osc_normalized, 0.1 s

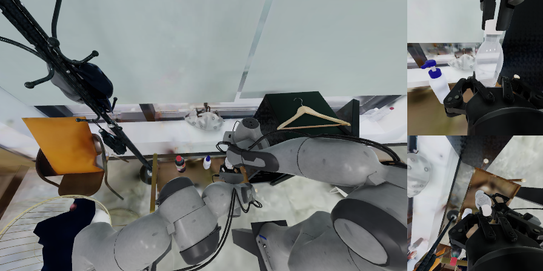R 437 -189 912, -1 0 -100, -92 -39 0, 30. L 441 -189 793, 96 -13 -26, -14 -99 0, 60. Camera 98 48 1737, 51 -7 -86, -7 -100 4

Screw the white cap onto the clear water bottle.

[0.001, 0.001, -0.014, 0.000, 0.000, 0.000, 0.99, 0.000, 0.001, -0.002, 0.000, 0.000, 0.000, 0.56]
